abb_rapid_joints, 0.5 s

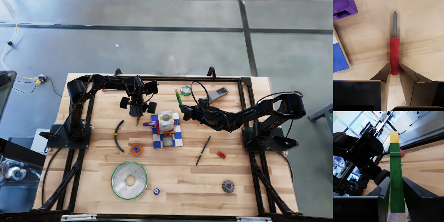R joints -4 89 27 46 30 55, 117 -71 153, 57 78 -25, 44 -55 -71, 16. L joints 29 116 74 -53 6 129, 144 153 19, -13 3 -99, 18 98 0, 12. Camera -314 6 1024, 42 0 -91, 1 -100 1
T_ROB_R: MoveAbsJ [-4.0,89.2,27.4,45.9,30.1,55.2], vmax, fine, tool0;
T_ROB_R: g_MoveTo 15.7;
T_ROB_L: MoveAbsJ [29.0,115.7,73.9,-52.8,5.7,128.7], vmax, fine, tool0;
T_ROB_L: g_MoveTo 12.0;

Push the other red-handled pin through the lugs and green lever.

T_ROB_R: MoveAbsJ [-6.6,87.2,24.0,46.9,23.3,49.5], vmax, fine, tool0;
T_ROB_R: g_MoveTo 0.0;
T_ROB_L: MoveAbsJ [29.2,114.1,77.2,-57.6,5.7,128.9], vmax, fine, tool0;
T_ROB_L: g_MoveTo 0.0;
